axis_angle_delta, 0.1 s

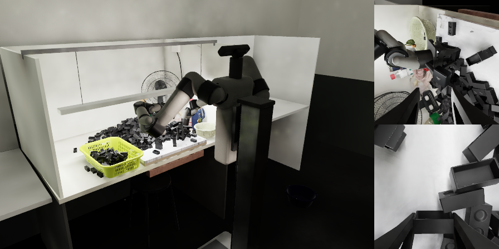R 526 -115 17, 2 25 -97, 100 -3 1, 41. L 444 37 218, 12 -79 -60, -6 60 -80, 35. Camera -848 990 753, 72 -60 -34, -64 -77 0

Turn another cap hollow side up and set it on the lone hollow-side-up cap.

right position: 0.0 -0.2 0.1; rotation: -0.54 0.73 -0.42 0.1; gripper: 3.6
left position: 0.0 0.0 -0.3; rotation: 0.15 0.89 0.44 0.8; gripper: 3.7
